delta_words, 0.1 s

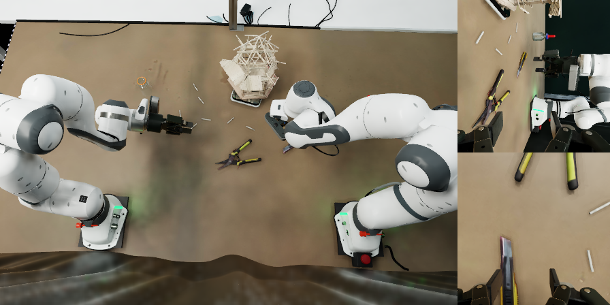R 234 1176 488, 0 100 0, -55 0 83, 63. L -167 1103 478, 97 22 -8, 22 -98 -1, 63. Camera 1273, -1 95 32, 100 1 0

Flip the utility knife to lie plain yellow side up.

R right 58 down 10 away 8 cw 2 close 1 L open 1
